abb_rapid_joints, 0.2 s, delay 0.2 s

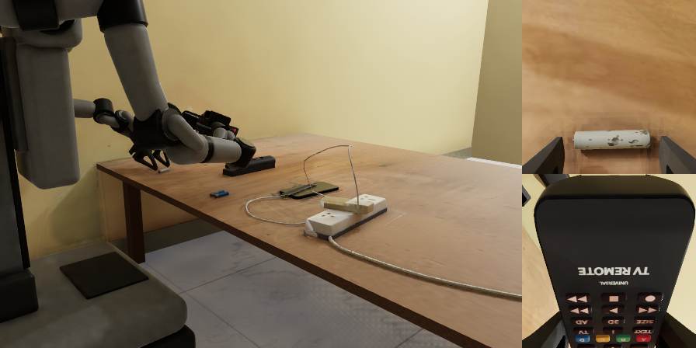R joints -7 10 -20 -77 -51 -66 -11, 440 94 158, 13 98 12, 36 -16 92, 46. L joints 27 59 13 -124 10 13 -62, 366 226 22, 24 -67 -70, -94 -34 1, 51. Camera -258 -1025 341, 62 75 -25, 77 -64 0
T_ROB_R: MoveAbsJ [-6.9,10.4,-20.1,-77.4,-51.2,-66.1,-11.5], vmax, fine, tool0;
T_ROB_R: g_MoveTo 46.1;
T_ROB_L: MoveAbsJ [27.3,58.9,13.3,-124.1,9.7,12.8,-62.1], vmax, fine, tool0;
T_ROB_L: g_MoveTo 51.4;

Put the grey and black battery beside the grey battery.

T_ROB_R: g_MoveTo 0.5;
T_ROB_L: MoveAbsJ [26.6,58.2,20.6,-129.5,21.0,20.0,-68.3], vmax, fine, tool0;
T_ROB_L: g_MoveTo 60.0;
